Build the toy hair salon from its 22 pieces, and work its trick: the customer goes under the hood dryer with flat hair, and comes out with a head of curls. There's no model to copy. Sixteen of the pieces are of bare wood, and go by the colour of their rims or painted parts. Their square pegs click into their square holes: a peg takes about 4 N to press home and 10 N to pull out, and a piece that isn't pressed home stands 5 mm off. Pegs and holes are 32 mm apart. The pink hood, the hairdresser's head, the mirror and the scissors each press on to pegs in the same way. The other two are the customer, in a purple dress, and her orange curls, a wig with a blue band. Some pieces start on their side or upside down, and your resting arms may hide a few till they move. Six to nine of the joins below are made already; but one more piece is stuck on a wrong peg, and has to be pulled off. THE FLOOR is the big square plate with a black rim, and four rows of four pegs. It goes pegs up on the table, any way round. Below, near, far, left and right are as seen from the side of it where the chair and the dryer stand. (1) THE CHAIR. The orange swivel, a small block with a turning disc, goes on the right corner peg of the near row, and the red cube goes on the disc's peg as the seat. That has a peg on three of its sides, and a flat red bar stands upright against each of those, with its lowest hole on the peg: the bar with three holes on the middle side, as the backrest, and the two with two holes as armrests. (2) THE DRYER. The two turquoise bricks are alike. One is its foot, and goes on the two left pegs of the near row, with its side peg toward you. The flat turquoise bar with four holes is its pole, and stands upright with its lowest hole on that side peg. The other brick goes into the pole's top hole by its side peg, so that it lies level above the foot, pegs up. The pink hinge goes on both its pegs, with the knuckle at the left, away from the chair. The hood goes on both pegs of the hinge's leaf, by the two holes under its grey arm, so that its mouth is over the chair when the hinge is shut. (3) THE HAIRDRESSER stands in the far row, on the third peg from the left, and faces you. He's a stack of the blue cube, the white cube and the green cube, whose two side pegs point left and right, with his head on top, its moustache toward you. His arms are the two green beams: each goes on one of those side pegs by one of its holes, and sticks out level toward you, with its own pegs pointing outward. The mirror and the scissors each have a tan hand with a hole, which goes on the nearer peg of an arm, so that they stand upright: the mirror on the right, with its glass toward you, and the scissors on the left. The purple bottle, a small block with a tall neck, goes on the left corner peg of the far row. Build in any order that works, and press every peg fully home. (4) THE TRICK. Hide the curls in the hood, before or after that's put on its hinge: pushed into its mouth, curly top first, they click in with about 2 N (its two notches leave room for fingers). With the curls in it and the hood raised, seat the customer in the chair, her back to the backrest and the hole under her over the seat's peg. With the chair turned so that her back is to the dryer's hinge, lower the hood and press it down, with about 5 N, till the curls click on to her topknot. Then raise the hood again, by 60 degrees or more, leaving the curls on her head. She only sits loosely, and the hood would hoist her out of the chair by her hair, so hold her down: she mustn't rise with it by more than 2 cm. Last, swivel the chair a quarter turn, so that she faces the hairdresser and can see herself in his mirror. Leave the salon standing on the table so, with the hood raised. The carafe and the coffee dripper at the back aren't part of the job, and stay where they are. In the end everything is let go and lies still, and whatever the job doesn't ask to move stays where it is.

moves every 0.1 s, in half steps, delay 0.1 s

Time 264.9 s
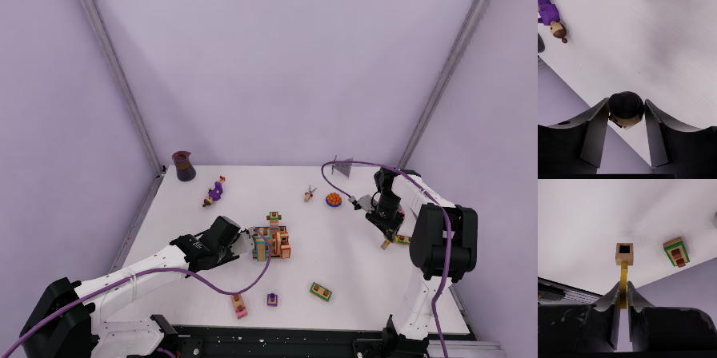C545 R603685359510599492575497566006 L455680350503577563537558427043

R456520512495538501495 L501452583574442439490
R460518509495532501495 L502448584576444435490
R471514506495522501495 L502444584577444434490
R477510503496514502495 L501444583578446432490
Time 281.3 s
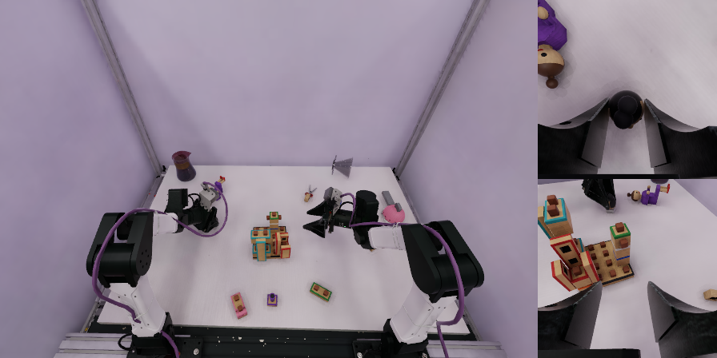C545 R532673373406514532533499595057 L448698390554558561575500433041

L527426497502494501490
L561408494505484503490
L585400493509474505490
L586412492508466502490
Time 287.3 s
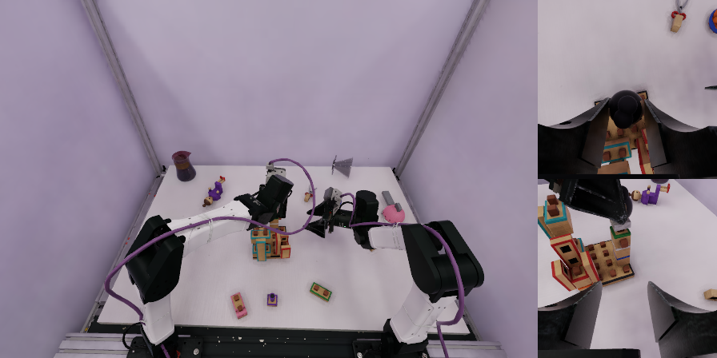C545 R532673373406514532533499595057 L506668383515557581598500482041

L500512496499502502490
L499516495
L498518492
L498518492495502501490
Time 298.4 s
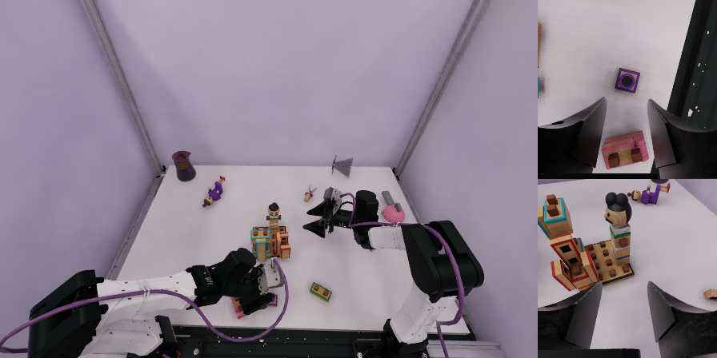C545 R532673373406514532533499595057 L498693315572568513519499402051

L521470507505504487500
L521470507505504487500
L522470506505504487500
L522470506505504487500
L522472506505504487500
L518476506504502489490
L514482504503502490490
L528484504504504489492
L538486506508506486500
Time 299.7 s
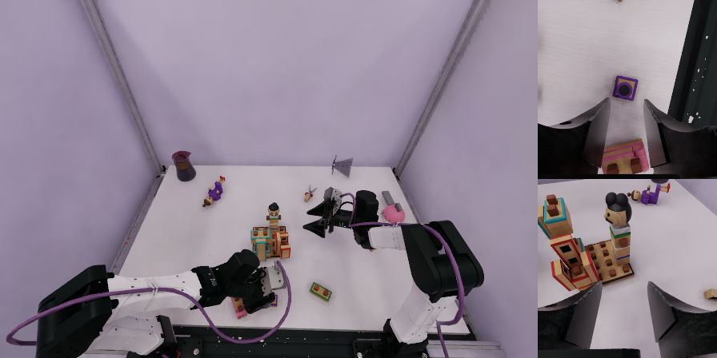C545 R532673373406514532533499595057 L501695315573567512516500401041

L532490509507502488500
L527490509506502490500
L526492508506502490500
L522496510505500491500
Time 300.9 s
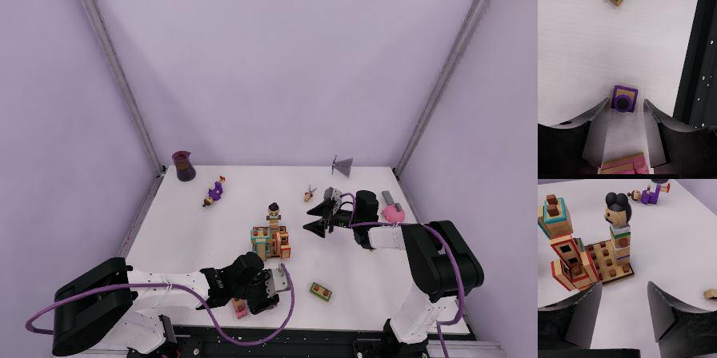C545 R532673373406514532533499595057 L504698315574566511515500401041

L516482509505500491500
L516482509505500491500
L514482508505500491500
L514482508505500491500
L514484508504500493500
L512484507504500493500
L510486506504500493500
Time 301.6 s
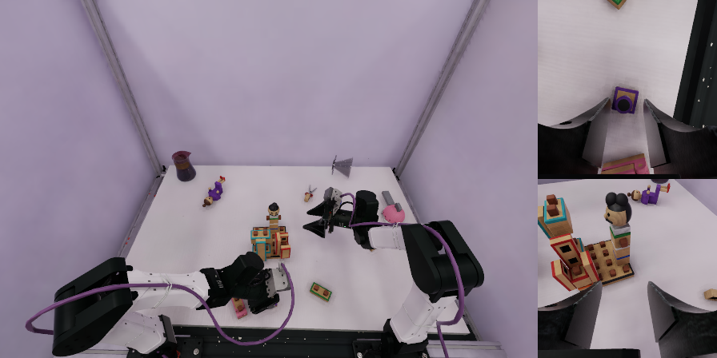C545 R532673373406514532533499595057 L505698315575565512515500401041

L510486506504500493500
L510486506504500493500
L510486506503500495500
L509488505
L509488505
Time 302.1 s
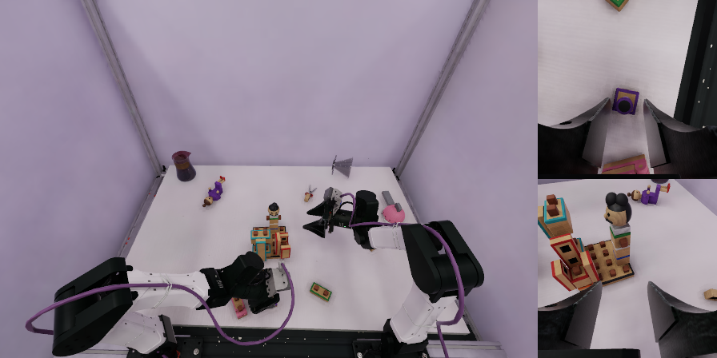C545 R532673373406514532533499595057 L505697316575565512515501401041

L509488505
L509488505
L509488505
L509488505
L509488505
L507488504
L507490504
L505490503
L505490503
L505490503502500497460
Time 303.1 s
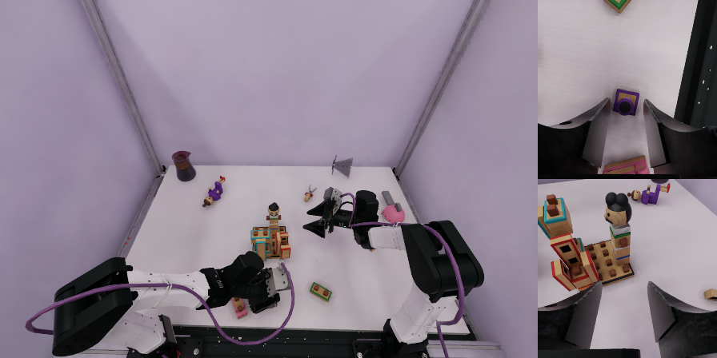C545 R532673373406514532533499595057 L505697316576564512515501401041

L505492503502500497460
L505492503502500497473
L505492503501500498484
L503492502501500498484
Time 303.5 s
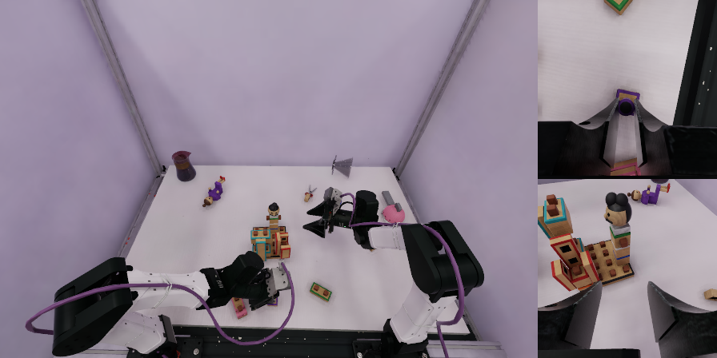C545 R532673373406514532533499595057 L506697316576564512515501401017

L503494502501500498484
L503494502
L503494502
L503494502
L503494502
L503494502
L503494502
L503494502
L503494502
L503494502
L503494502
L502494501
L502496501
hold
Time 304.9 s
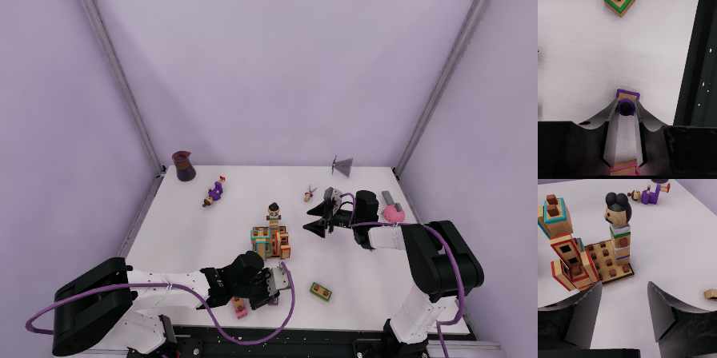C545 R532673373406514532533499595057 L506696316576564512515501401017

hold
L501482498
L503468499499500497490
L489450512
L470446520497498501490
L444462530494496503490
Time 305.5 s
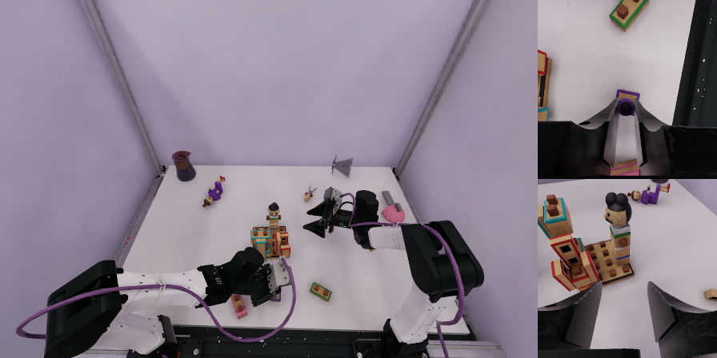C545 R532673373406514532533499595057 L508690318579560514515503401017

L423484541493494505490
L417500540490496506490
L417506535488498505490
L422504531489500503490
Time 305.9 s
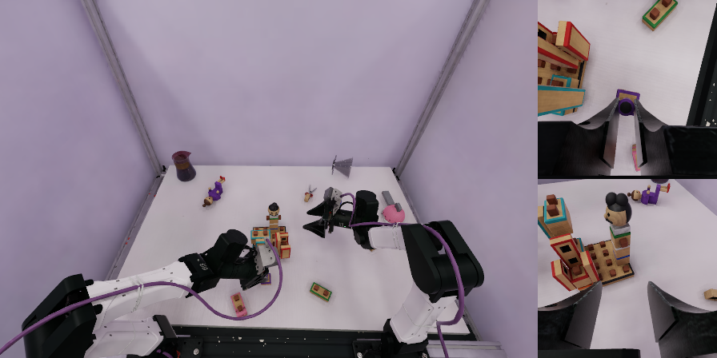C545 R532673373406514532533499595057 L498683328579558521523504403017

L425496533489502498490
L449496517492504498490
L455494522490506497490
L459496527487506499490
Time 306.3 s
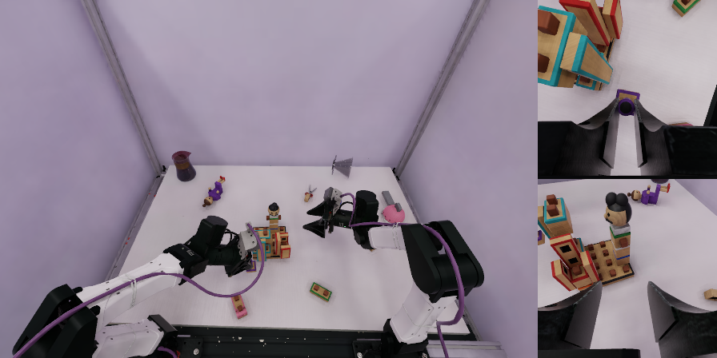C545 R532673373406514532533499595057 L488681337578558525529503404017

L452494544487502499490
L460504533486502501490
L473516526475506507490
L482520531467508513490
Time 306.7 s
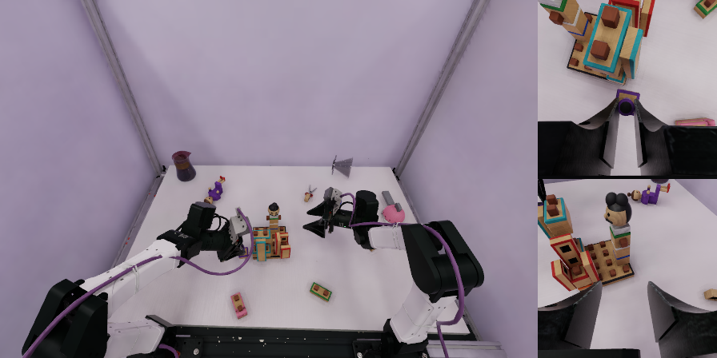C545 R532673373406514532533499595057 L481678347578557528532503405017

L482518552462506515490
L482522559466504515490
L483526550470504513490
L488526532472506509490
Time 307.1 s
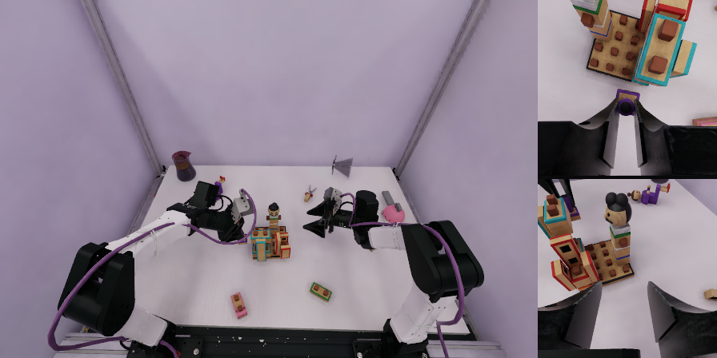C545 R532673373406514532533499595057 L480677361574564523532497405017

L505526535489506503490
L519528539505506496490
L519526523506506494490
L535522532506506497490
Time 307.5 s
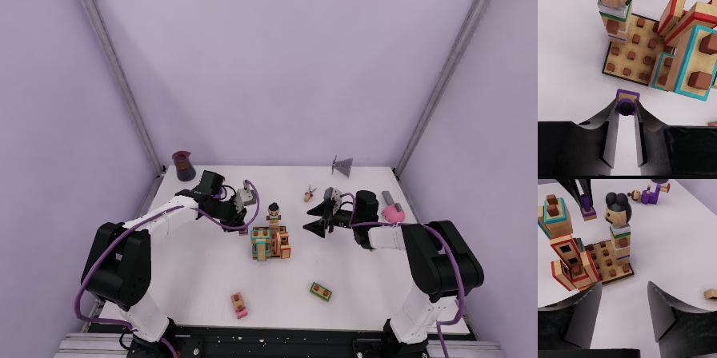C545 R532673373406514532533499595057 L481678369572565522531497405017

L541524533500508500490
L540522527497508501490
L536522525495506504490
L527524518494504506490
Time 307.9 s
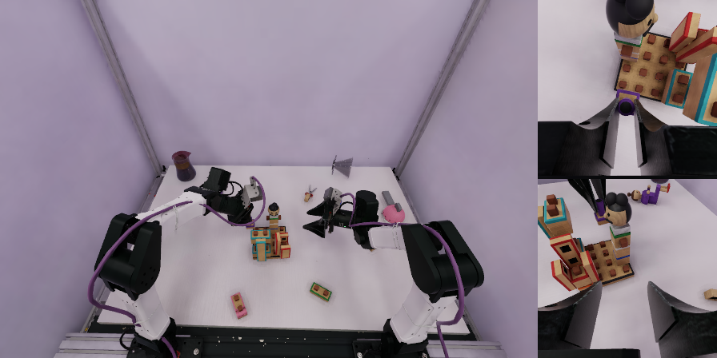C545 R532673373406514532533499595057 L487678376574563522527501404017

L525524517493502508490
L513528505489500507490
L506538494487500506490
L499544490487500506490
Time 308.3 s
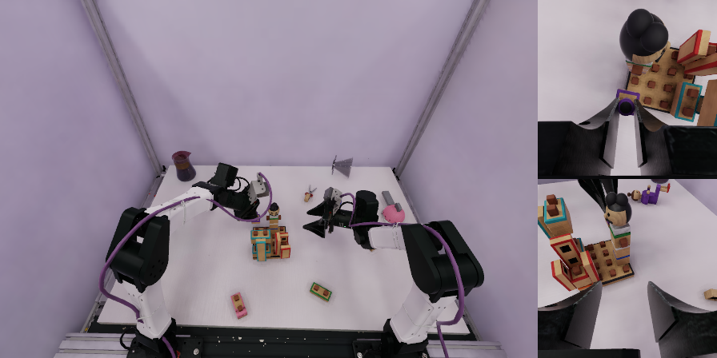C545 R532673373406514532533499595057 L491678380574563523526504403017

L499546490487500506490
L501548491487500506490
L500546493490500506490
L500544493491500504490
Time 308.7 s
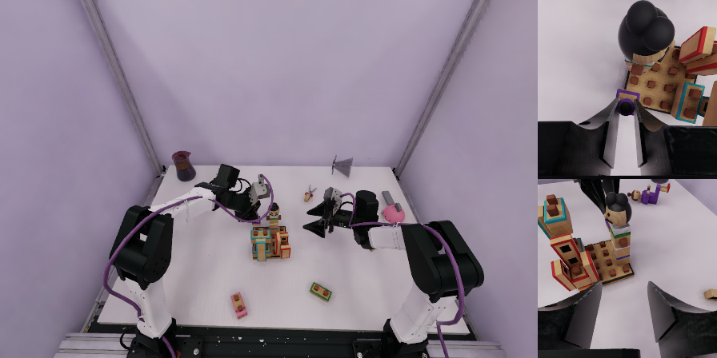C545 R532673373406514532533499595057 L491681380573565521526503403017

L500540493491500504490
L499538490491500504490
L496538486491500504490
L496536486491500504490
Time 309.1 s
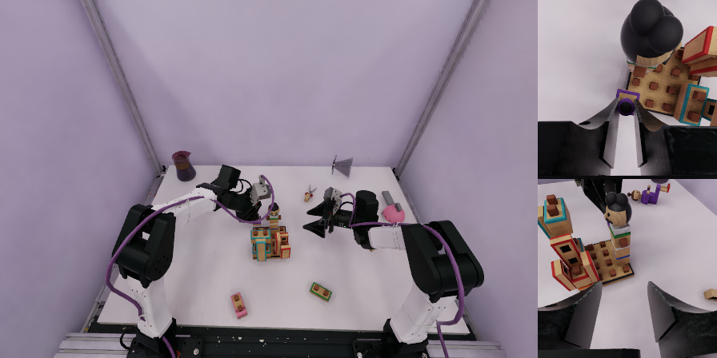C545 R532673373406514532533499595057 L492682381573564522526503403017

L496534484489500503490
L494536483488500505490
L495538481488500505490
L495536481488500505490
L495536481488500505490
L495538481488500505490
L495538481488500505490
L495538481488500505490
L493538480488500505490
L493538480488500505490
L494536483488500505490
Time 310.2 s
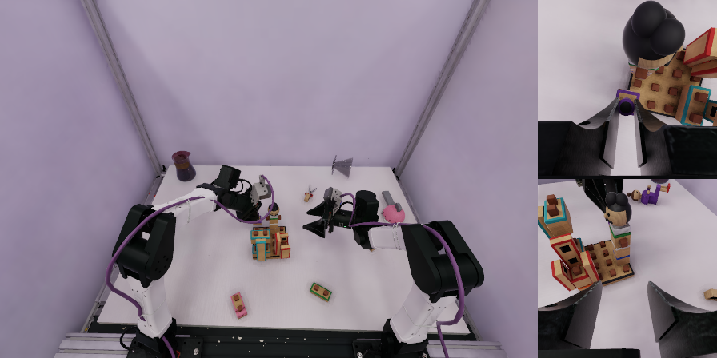C545 R532673373406514532533499595057 L492682382573564522526504403017

L495530485488500505490
L495528485489500503490
L495526485491500504490
L495524485491500504490
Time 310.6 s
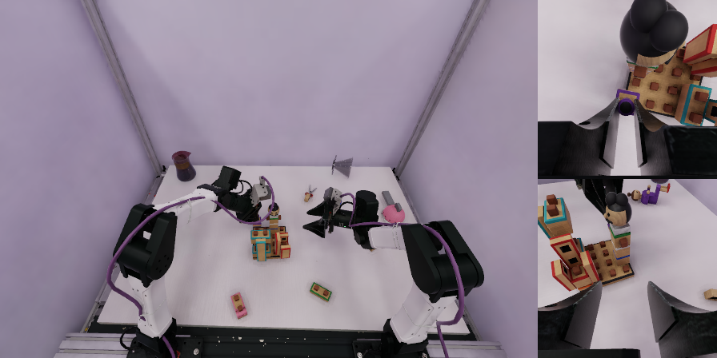C545 R532673373406514532533499595057 L492683381573565522526503403017

L495524485491500504490
L495524485491500504490
L495524485491500504490
L495524485491500504490
L495524485491500504490
L496520486491500504490
L496516486492500502490
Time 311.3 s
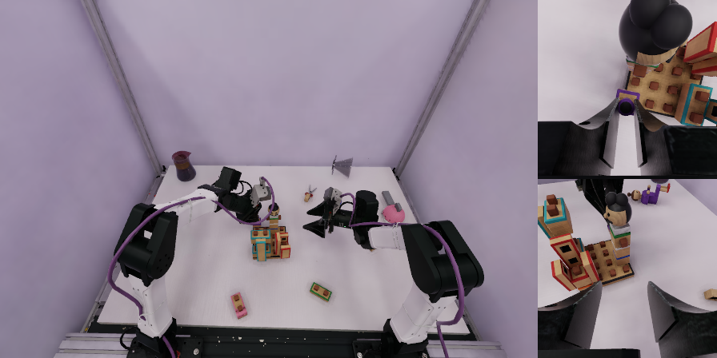C545 R532673373406514532533499595057 L491685381573565521526502403017

L498508492
L499502495
L498500496
L498500496
L500508496499502497490
L503514495499502495490
L503518495
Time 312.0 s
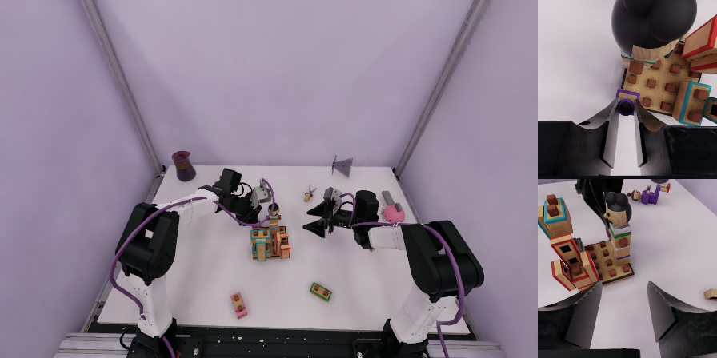C545 R532673373406514532533499595057 L491687379572567519526500403017

L506512501501502494490
L509504505504504493490
L509498508504504493490
L510496506504504493490
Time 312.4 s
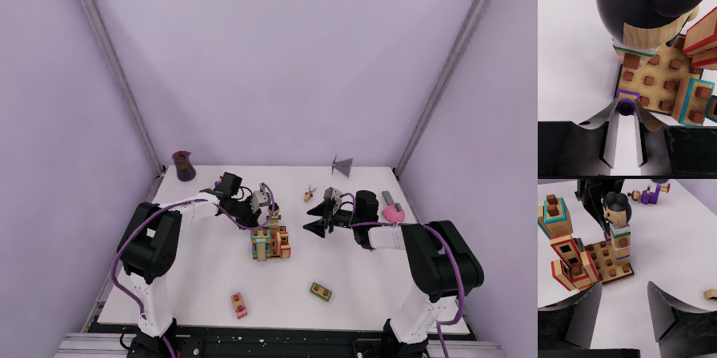C545 R532673373406514532533499595057 L491690378572568518526498403017

L509496505503504495490
L510496503503504495490
L508496502501504494490
L508500502501502494490
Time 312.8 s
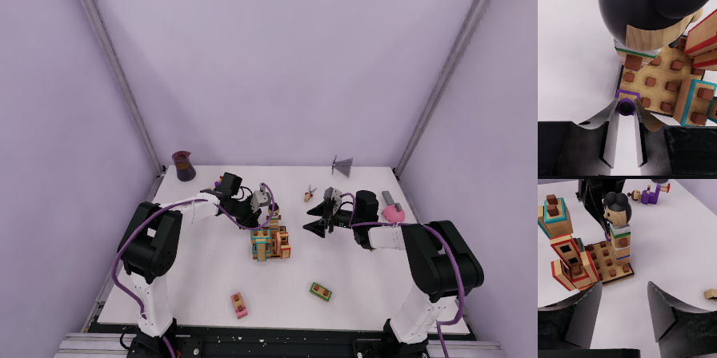C545 R532673373406514532533499595057 L491690379572567518526499403017

L507502504501502494490
L506508501
L504514498499502497490
L503516495
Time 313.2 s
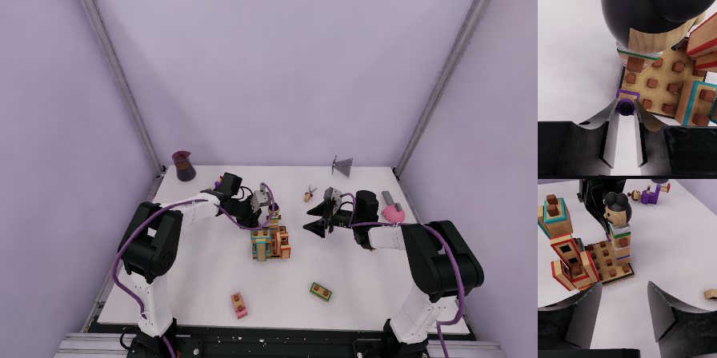C545 R532673373406514532533499595057 L491691379572566519525500403017

L502514492
L499508495
L499506495
L499504495
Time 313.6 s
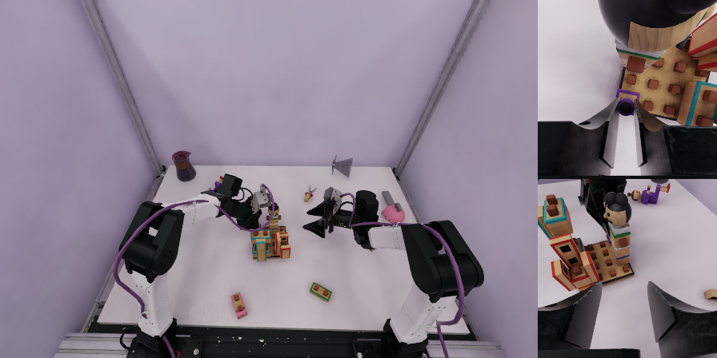C545 R532673373406514532533499595057 L491692379572566519525500403017

L501504494
L501504494
L501504494
L501504494
L499504495
L499504495
L501504494
L502504492
L502504492
L500504493
L501504494
L501504494
L501504494
L499504495
L499504495
L501504494
L502504492
L502504492
L501504494
L500504493
L499504495
L496512491494500503490
L495522485492498507490
L490530481488498509490
L485538478487496511490
L482542476484496512490
L480544475484496512490
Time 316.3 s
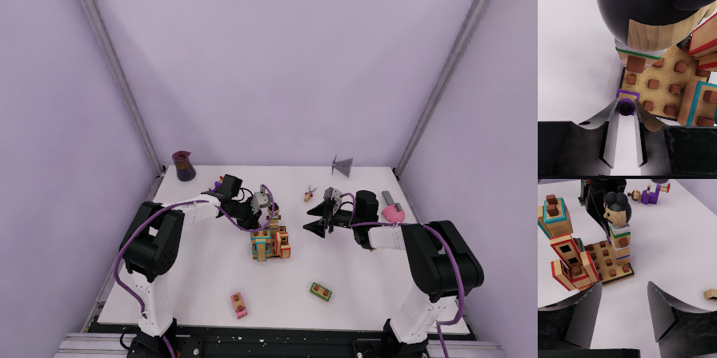C545 R532673373406514532533499595057 L491692379572566519525500403017

L478546471483496513490
L477550468480496514490
L473552466479496516490
L473554463478496518490
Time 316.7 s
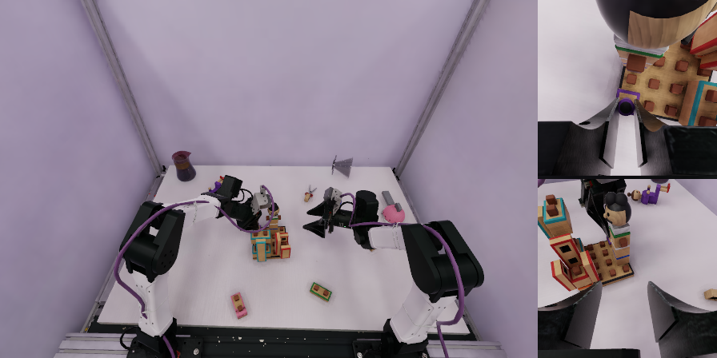C545 R532673373406514532533499595057 L491693379572567519525500403017

L473556463478496518490
L474554464478496518490
L474554464479496516490
L474554464479496516490
L474554464479496516490
L474554464478496518490
L474554464478496518490
L474554464479496516490
L474554464479496516490
L482532478487496511490
L492510491494498503490
L499490502501500498490
L506468513508500493490
L506470513508500493524
L507470511508502493524
L507472511508502493522
L510470510508502493500
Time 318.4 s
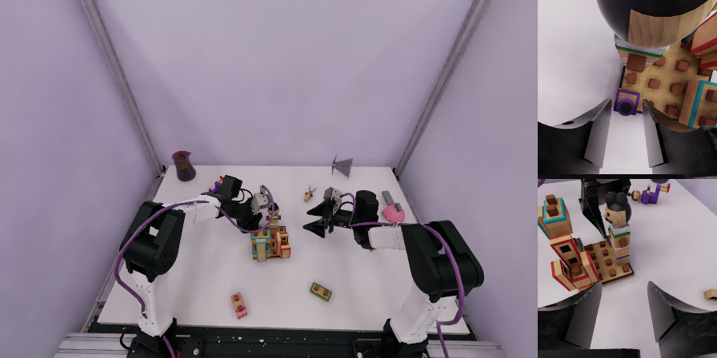C545 R532673373406514532533499595057 L491693379572567519525500403039

L510472510507502492500
L510470510507502492500
L509472512508502493500
L510470510508502493500
L510470510508502493500
L502464508507502492500
L497456505506502494500
L488450497505498496500
L478442490502494497500
L467434486501488498500
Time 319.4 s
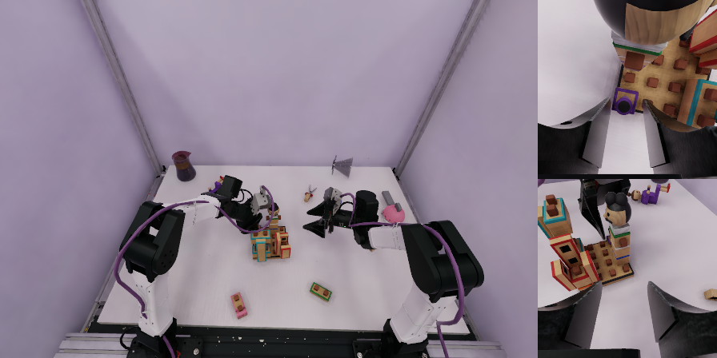C545 R532673373406514532533499595057 L491693378572567518525499403040

L458432481499482502500
L450444474495470504505
L443460467491460508505
L438470460487452511506
